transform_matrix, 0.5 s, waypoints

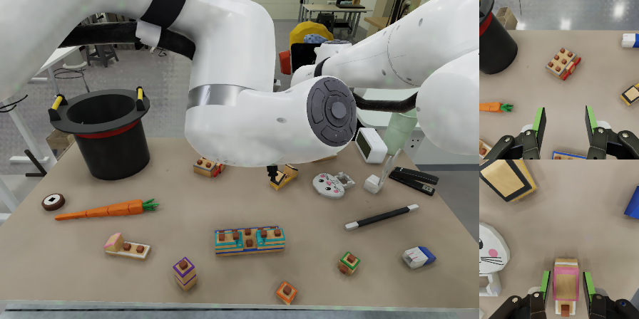R 649 -256 39, 0 -2 -100, 96 30 0, 40. L 408 3 213, 70 27 -66, 25 -96 -12, 50. Camera -64 7 562, 78 -1 -62, -1 -100 1
right matrix: -0.296 0.955 0.003 0.649 0.955 0.296 -0.023 -0.256 -0.023 -0.004 -1.000 0.039; gripper: 0.040
left matrix: 0.664 0.252 0.704 0.408 0.082 -0.960 0.267 0.003 0.744 -0.120 -0.658 0.213; gripper: 0.050

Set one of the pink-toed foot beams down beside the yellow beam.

right matrix: -0.296 0.955 0.004 0.648 0.955 0.296 -0.020 -0.272 -0.021 -0.002 -1.000 0.094; gripper: 0.050
left matrix: 0.661 0.486 0.572 0.373 0.349 -0.874 0.339 0.072 0.664 -0.024 -0.747 0.199; gripper: 0.049
